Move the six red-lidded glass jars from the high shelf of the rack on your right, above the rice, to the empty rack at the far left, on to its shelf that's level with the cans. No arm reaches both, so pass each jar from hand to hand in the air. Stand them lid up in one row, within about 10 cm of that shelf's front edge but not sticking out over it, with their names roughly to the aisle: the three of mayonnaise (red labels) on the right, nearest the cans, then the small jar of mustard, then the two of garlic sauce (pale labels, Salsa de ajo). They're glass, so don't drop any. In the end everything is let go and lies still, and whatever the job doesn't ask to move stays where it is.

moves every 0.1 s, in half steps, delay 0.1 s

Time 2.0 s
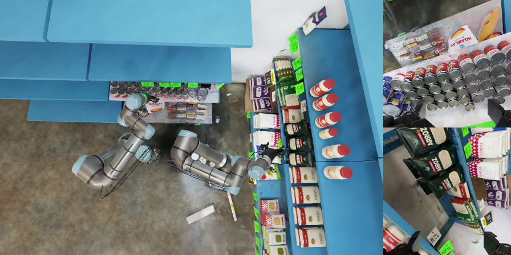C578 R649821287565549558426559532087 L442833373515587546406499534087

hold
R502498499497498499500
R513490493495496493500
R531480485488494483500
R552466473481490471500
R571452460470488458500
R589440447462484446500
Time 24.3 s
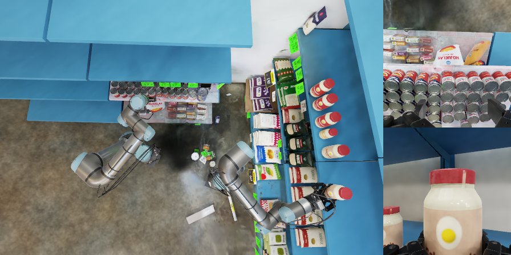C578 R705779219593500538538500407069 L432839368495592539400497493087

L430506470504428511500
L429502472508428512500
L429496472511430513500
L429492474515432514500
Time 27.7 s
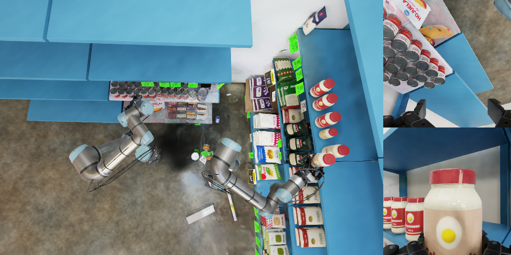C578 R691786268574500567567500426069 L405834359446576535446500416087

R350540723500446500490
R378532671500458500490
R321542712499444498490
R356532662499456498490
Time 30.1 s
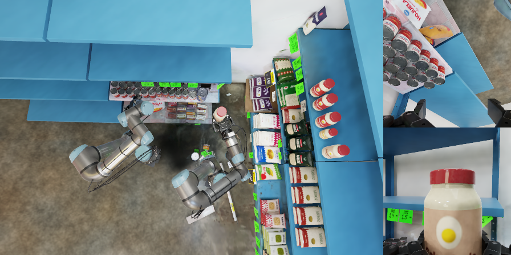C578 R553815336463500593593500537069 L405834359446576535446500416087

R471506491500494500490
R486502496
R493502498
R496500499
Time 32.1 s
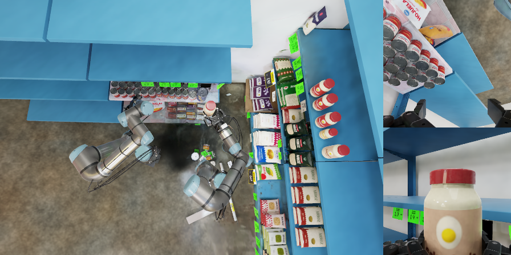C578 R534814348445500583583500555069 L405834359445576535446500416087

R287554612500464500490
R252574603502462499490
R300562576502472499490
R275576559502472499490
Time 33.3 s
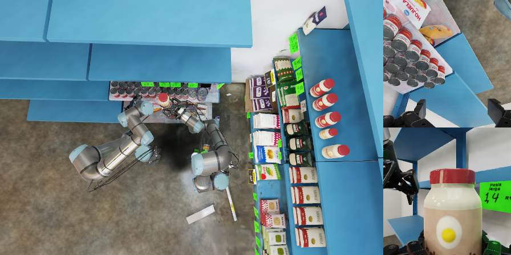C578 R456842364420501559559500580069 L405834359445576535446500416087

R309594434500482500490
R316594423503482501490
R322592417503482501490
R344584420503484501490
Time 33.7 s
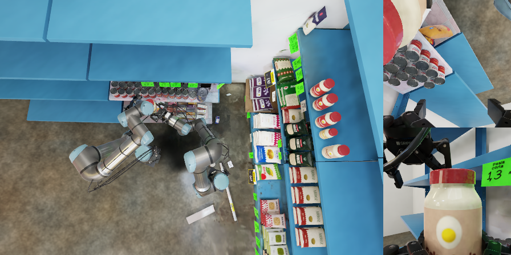C578 R432854356415501553553500585069 L405834359445576535446500416087

R381566434500488500490
R423544455500492500490
R455526474
R478512487
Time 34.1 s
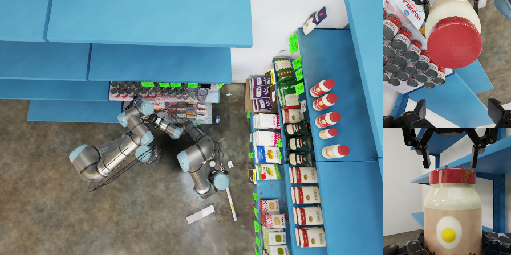C578 R419861349413500549549500587069 L405834359445576535446500416087

R489504493
R495502498
hold
hold
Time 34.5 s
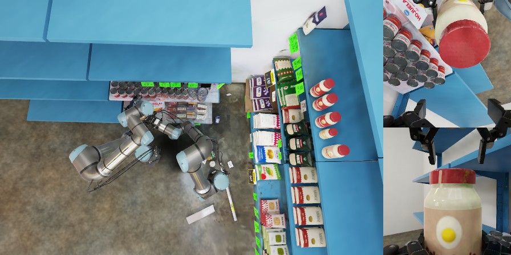C578 R418862348412500548548500588069 L405834359445576535446500416087

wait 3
R496496506500504500490
R491494512500508500490
R485492516500512500490
R481492517500514500490
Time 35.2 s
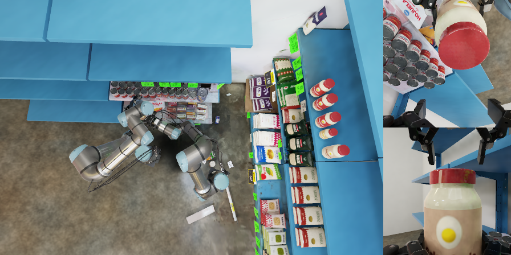C578 R417861349413500550550500587069 L405834359445576535446500416087

R478494521500514500490
R478494521500516500490
R476494521500516500490
R476492521500516500490
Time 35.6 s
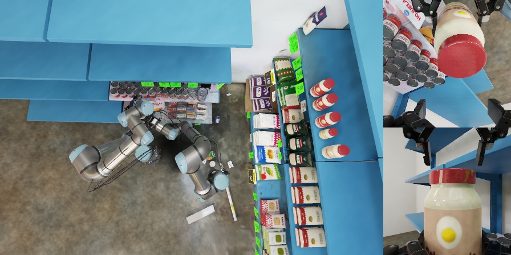C578 R415860351416500555555499584069 L405834359445576535446500416087

R476492521500516500490
R476492521500516500490
R476492521500516500490
R476492521500516500490
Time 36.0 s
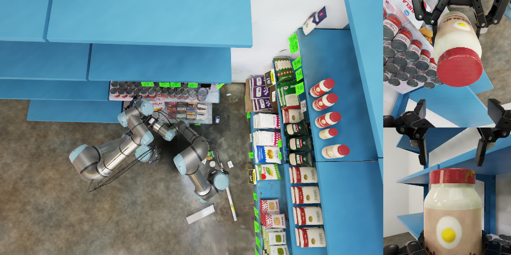C578 R412859354420500560560499580069 L405834359445576535446500416087

R476492521499514498490
R478490521499514498490
R481492517499512498490
R482488515500508500490
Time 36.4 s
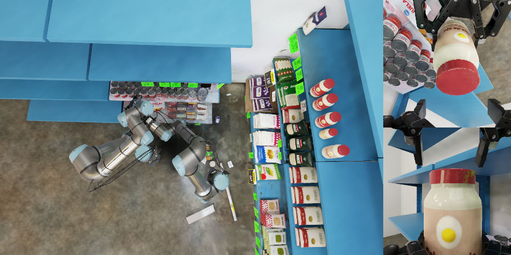C578 R409858357424500566566499576069 L405834359445576535446500416087

R485488512500506500490
R487486511
R488486508
R488486508
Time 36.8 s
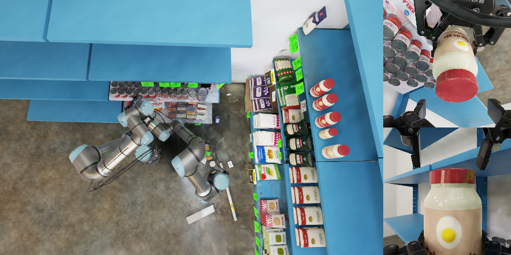C578 R407857358426500567567499574069 L405834359445576535446500416087

R489486506
R491486505
R493486505
R492486503
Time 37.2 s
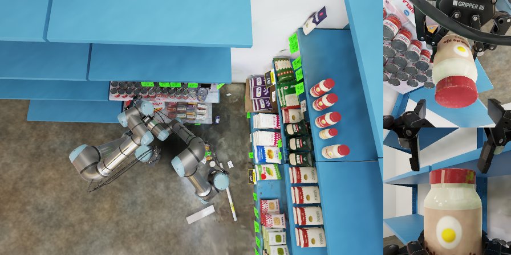C578 R406855359426500568568499574069 L405834359445576535446500416087

R494486502
R494486502
R496486501
R496486501
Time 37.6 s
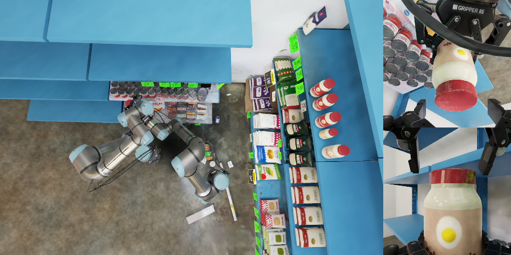C578 R405854359426500568568499574069 L405834359445576535446500416087

R496486501
R496486501
R496486499
R496486499
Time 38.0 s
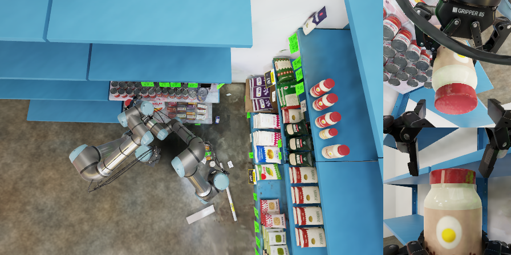C578 R405854360426500568568499574069 L405834359445576535446500416087

R496486499
R496486501
R496486501
R496486501
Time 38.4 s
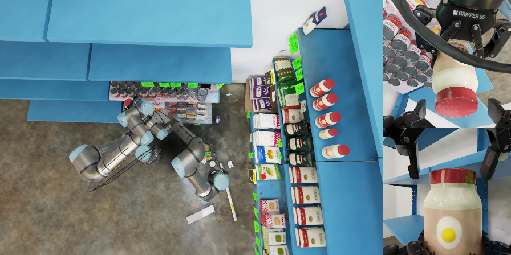C578 R404853360426500568568499574069 L405834359445576535446500416087

R498488501
R497490499
R499492498
R499492498 L500500500500500500460
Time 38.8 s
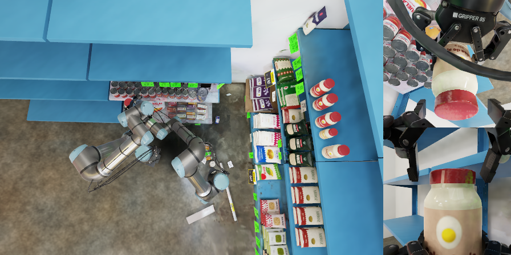C578 R404852360426500568568499574069 L405834359445576535446500416087

R499494498 L500500500500500500460
R499494498 L500500500500500500460
R499496498
L500500500500500500460
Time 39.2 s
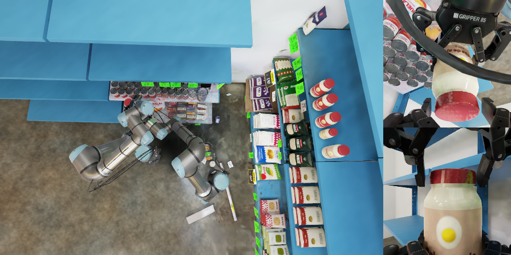C578 R404851360426500568568499574069 L405834359446576535446500416071

L500500500500500500460
L500500500500500500460
L500500500500500500460
hold
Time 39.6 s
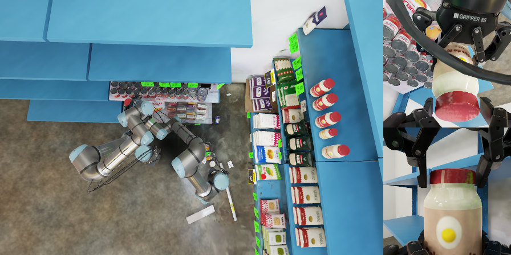C578 R404851360426500568568499574069 L405834359446576535446500416069

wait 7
R500498500500502500518
R500498500500502500518
R500498500500502500518
R500498500500500500518
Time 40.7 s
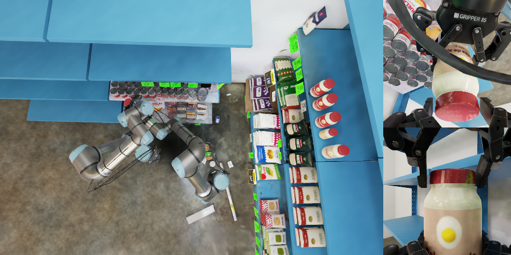C578 R404851360427500568568499573070 L405834359446576535446500416069

R500500500500500500518
R499514504
R499514504
R499514504
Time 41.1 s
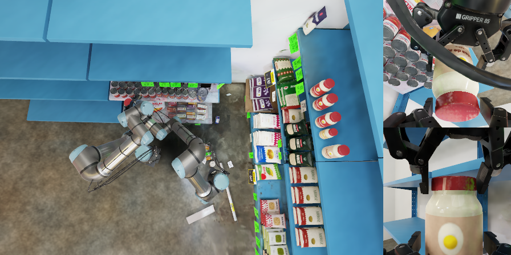C578 R404849359427499568568499573087 L405834359446576535446500416069

R501512504
R501508502
R500504500
hold
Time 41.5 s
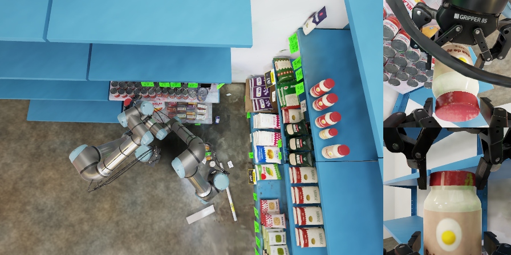C578 R404851360427500568568499573087 L405834359446576535446500416069

hold
R506492494 L494494506
R512486487 L487488511
R519478483 L481482517
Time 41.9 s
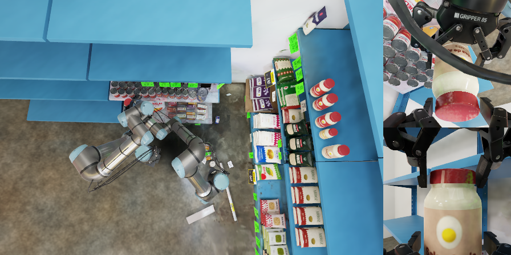C578 R404851360427500568568499573087 L405834359445576535446500416069

R524468479 L476476521
R525466476 L474474522
R527466475 L475472524
R520472480 L481478517
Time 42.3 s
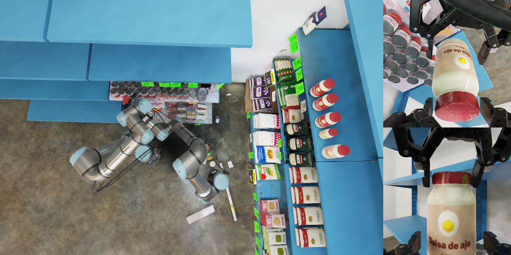C578 R407849358427501568568499573087 L402832361445576535446500416069

R516478486 L488484513
R509484490 L492490507
R504488494 L495494504
R503490497 L498496501
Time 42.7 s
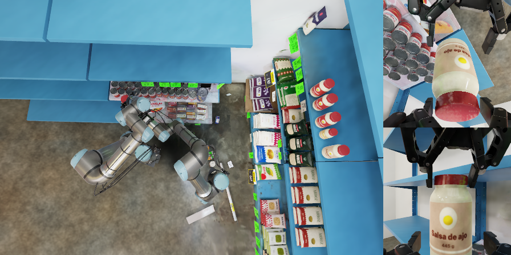C578 R409847356427501568568499573087 L400830363445576535446499416069

R501490497 L498496501
R502492499
R502494499
R500496500
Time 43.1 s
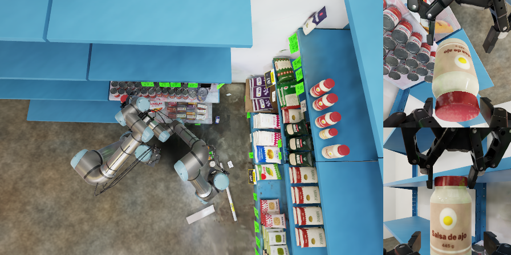C578 R409846356427500568568499573087 L400830363445576535446500416069

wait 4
L498500501
L490502501497498499490
L477502502497494497490
L461502503494490496490
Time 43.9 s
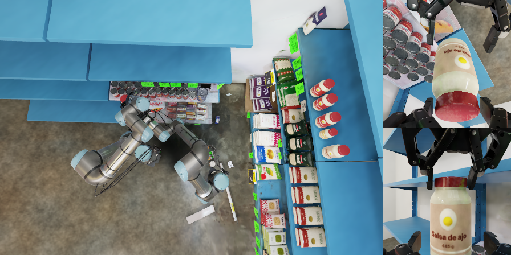C578 R409846356427500568568499573087 L399829363446577534446500416069

L442502504493484492490
L423502504490480491490
L404502504492478490490
L382500504492476488490
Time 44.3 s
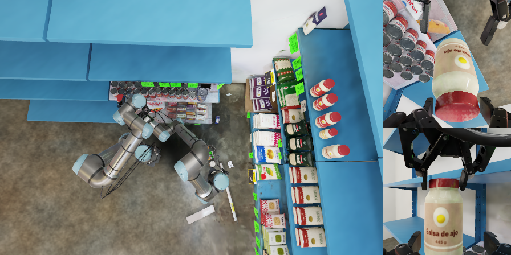C578 R409846356427500568568499573087 L393830364446579529451499413069

L362500500493474487490
L341498495493472487490
L319496486496470489490
L300494474499470490490
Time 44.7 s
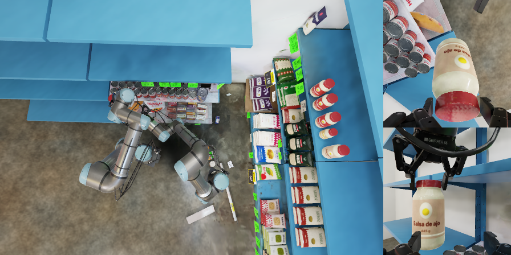C578 R409846356427500568568499573087 L377830364447582521461498408069

L283490458501470491490
L269488440504472492490
L259486418505472496490
L255484396506474500490
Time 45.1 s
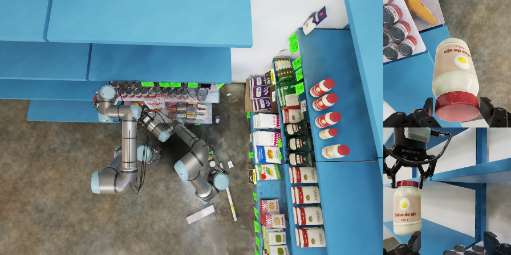C578 R409846356427500568568499573087 L349829359448585513474499403069

L312486414505480502490
L315486398504482505490
L320484382503482508490
L314482360503480509490
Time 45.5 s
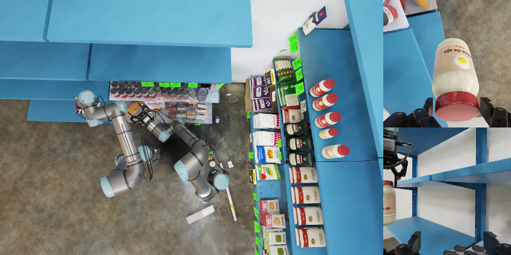C578 R409846356427500568568499573087 L327827349447584510482501402069

L315480343501480510490
L327480335502482512490
L347482338500484511490
L372484350500486511490
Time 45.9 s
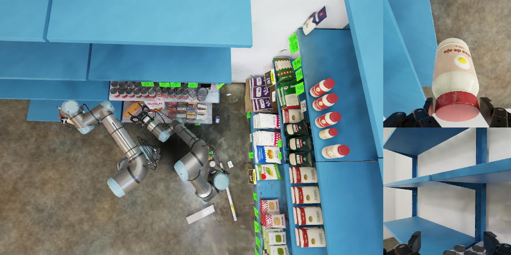C578 R409846356427500568568499573087 L302825329442581506491501400069

L400486374499488509490
L429488407498492507490
L455492440499494504490
L475494464
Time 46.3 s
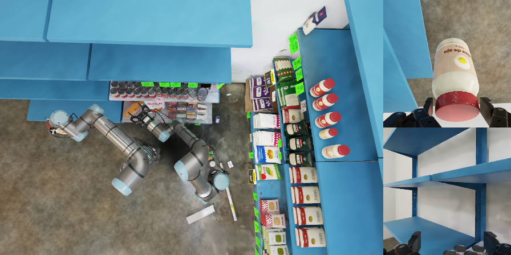C578 R409846356427500568568499573087 L292824316440580503495500400069

L488496483
L495498491
L497498497
hold
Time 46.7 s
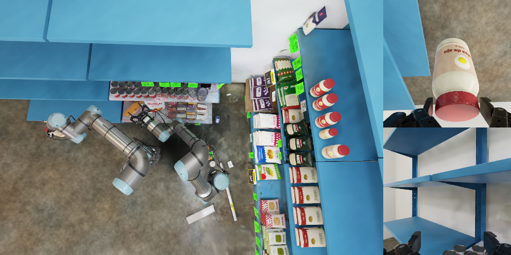C578 R409846356427500568568499573087 L289823312439579502496500400069

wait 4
L496500508500502500490
L482500526499508498490
L457500553498518494490
L427500587497528491490
L395506622496540489490
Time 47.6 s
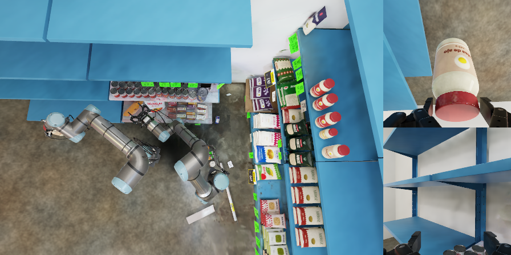C578 R409846356427500568568499573087 L287823315440580504493500400069

L363516653495552487490
L334530678497562486490
L311550697498570488490
L349546654499556492490
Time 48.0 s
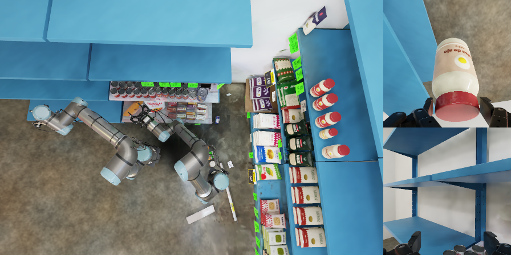C578 R409846356427500568568499573087 L272824332446583514473499404069

L338566659500560494490
L328586661503564497490
L363574627503552497490
L348596635504558501490
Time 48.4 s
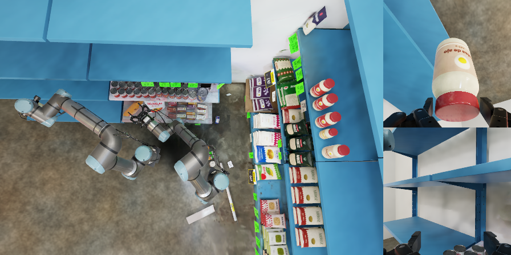C578 R409846356427500568568499573087 L249833355455585529447500415069

L341616633507562502490
L330642637510568505490
L366618607508554506490
L371630597509556507490
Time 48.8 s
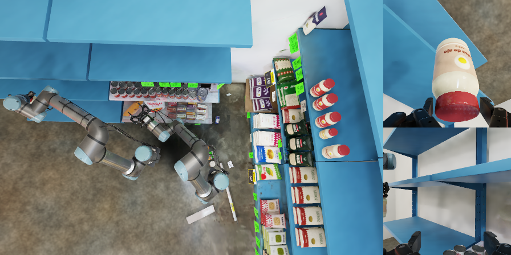C578 R409846356427500568568499573087 L233844369462583540429502429069

L382634585510554509490
L388642578512554511490
L399640568512550511490
L419624552512542511490
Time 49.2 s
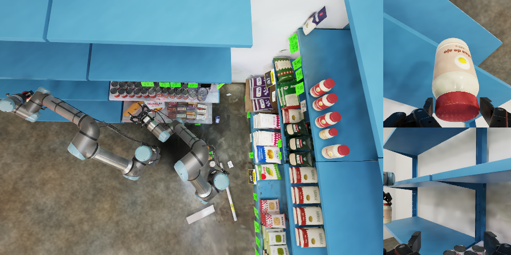C578 R409846356427500568568499573087 L218860380470580551415502447069

L441594538510532509490
L464562523506520506490
L479536514503512503490
L489518506501506502490
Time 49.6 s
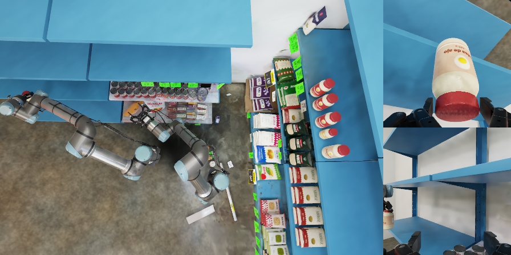C578 R409846356427500568568499573087 L209873385475577559408500461069

L497508503
L500506500
hold
hold
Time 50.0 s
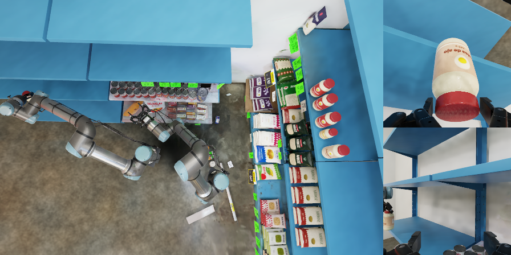C578 R409846356427500568568499573087 L209874386475577559407500462069

hold
R511492507
R542470521500504500500
R589436542500510500500
R648396564500516500500
R708360579500524500500
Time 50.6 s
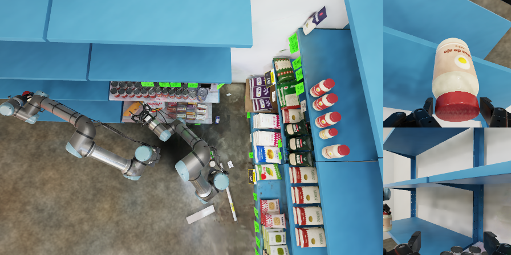C578 R413843358428500569569499572087 L209875386476577559407500462069

R678382564500520500500
R721364559500524500500
R758354544500528500500
R714382530500522500500
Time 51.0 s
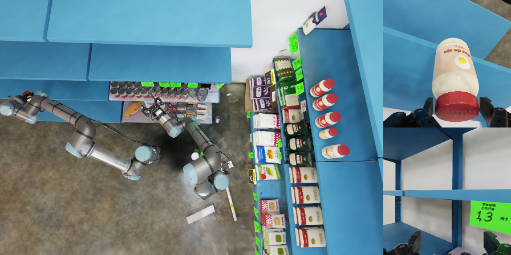C578 R436827367434500575575499566087 L209875386476577559407500462069

R753370512500528500500
R687408501500520500500
R726396483500526500500
R754394456500530500500
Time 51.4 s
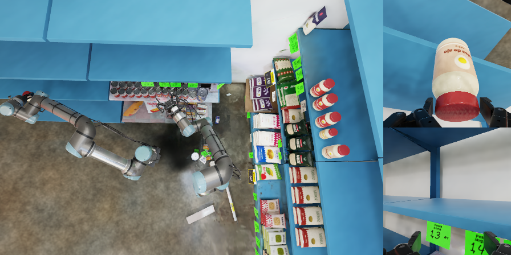C578 R467811369443500582582499557087 L209875386476577559407500462069

R709416460500526500500
R725418435500530500500
R723430412498532501500
R725438392498536501500
